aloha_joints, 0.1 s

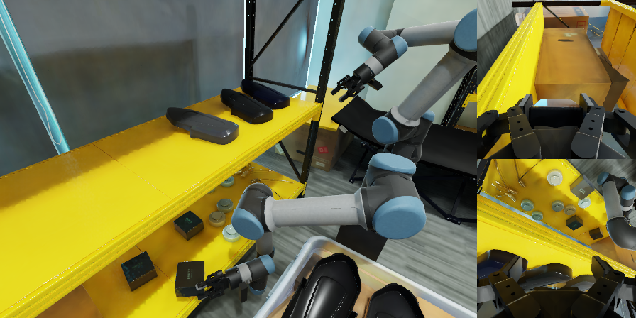R joints -207 -112 125 58 49 -61, 303 -70 867, 53 47 -70, -67 74 0, 85. L joints -159 23 74 -277 -48 -89, 391 719 316, 45 89 1, 0 -2 100, 58. Camera -26 1004 1231, 53 -64 -55, -77 -64 0
[-2.779, 0.395, 1.283, -4.836, -0.832, -1.556, 0.68, -3.607, -1.963, 2.177, 1.006, 0.850, -1.067, 1.00]

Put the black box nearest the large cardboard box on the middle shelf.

[-2.644, 0.257, 1.381, -4.833, -1.028, -1.518, 0.21, -3.607, -1.963, 2.177, 1.006, 0.850, -1.067, 1.00]
